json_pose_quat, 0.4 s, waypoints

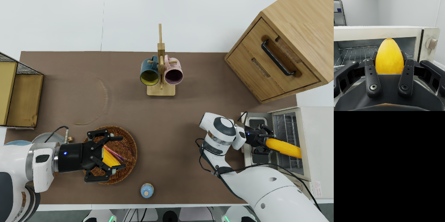R 431 -473 142, -35 -94 4, -94 35 0, 49. L 431 145 304, 5 -90 -42, -89 -23 38, 87. Camera 486 14 758, 16 -1 -99, -1 -100 1
{"right": {"position": [0.431, -0.473, 0.142], "rotation": [0.592, 0.397, -0.569, 0.410], "gripper": 0.049}, "left": {"position": [0.431, 0.145, 0.304], "rotation": [0.445, 0.724, -0.432, 0.300], "gripper": 0.087}}

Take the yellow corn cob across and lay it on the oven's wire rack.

{"right": {"position": [0.432, -0.565, 0.133], "rotation": [0.631, 0.320, -0.631, 0.320], "gripper": 0.008}, "left": {"rotation": [0.445, 0.724, -0.433, 0.301]}}
